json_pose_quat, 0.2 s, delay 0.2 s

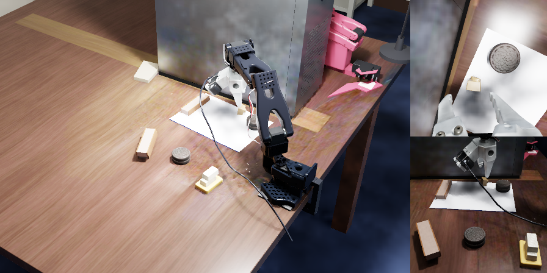R 206 -172 51, -5 -11 -99, -37 93 -8, 45. Camera -382 822 833, 45 -65 -62, -82 -57 0
{"arm": {"position": [0.206, -0.172, 0.051], "rotation": [0.036, 0.186, -0.981, 0.048], "gripper": 0.045}}

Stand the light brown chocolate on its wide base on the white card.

{"arm": {"position": [0.207, -0.175, 0.032], "rotation": [0.048, 0.198, -0.978, 0.037], "gripper": 0.044}}
